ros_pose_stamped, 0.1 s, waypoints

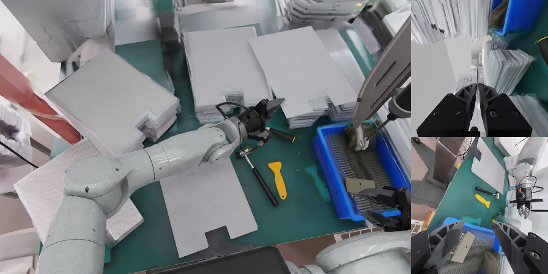R 110 -413 162, 51 46 -73, 73 23 65, 57. L 445 -309 159, 38 -93 -3, -1 3 -100, 2. Camera 97 0 790, 40 -9 -91, -21 -98 0
right_pose: {position: {x: 0.1101, y: -0.4134, z: 0.1623}, orientation: {x: 0.508, y: 0.779, z: 0.354, w: 0.094}}
right_gripper: {position: 0.0571}
left_pose: {position: {x: 0.4447, y: -0.3094, z: 0.1595}, orientation: {x: -0.138, y: 0.703, z: -0.684, w: 0.135}}
left_gripper: {position: 0.0019}

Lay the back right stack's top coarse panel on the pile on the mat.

right_pose: {position: {x: 0.1105, y: -0.4124, z: 0.1630}, orientation: {x: 0.511, y: 0.777, z: 0.356, w: 0.093}}
right_gripper: {position: 0.0582}
left_pose: {position: {x: 0.4319, y: -0.2908, z: 0.1593}, orientation: {x: -0.135, y: 0.704, z: -0.684, w: 0.134}}
left_gripper: {position: 0.0000}
